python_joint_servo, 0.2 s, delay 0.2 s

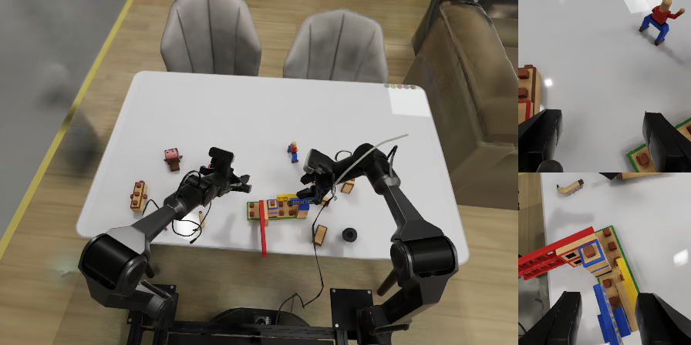R joints 11 97 -78 41 66 -70, 319 -85 176, -1 63 -77, 95 -23 -20, 37. L joints -26 92 -56 4 16 -12, 368 119 143, 65 -28 -71, -37 -93 2, 58. Camera -101 13 960, 51 4 -86, 7 -100 0
right.servo_j([0.200, 1.698, -1.360, 0.709, 1.158, -1.230])
right.gripper.move(0.037)
left.servo_j([-0.452, 1.597, -0.971, 0.067, 0.284, -0.201])
left.gripper.move(0.058)

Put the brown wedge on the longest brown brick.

right.servo_j([0.221, 1.658, -1.420, 0.613, 1.153, -0.906])
right.gripper.move(0.046)
left.servo_j([-0.282, 1.693, -1.089, 0.094, 0.392, -0.259])
left.gripper.move(0.059)
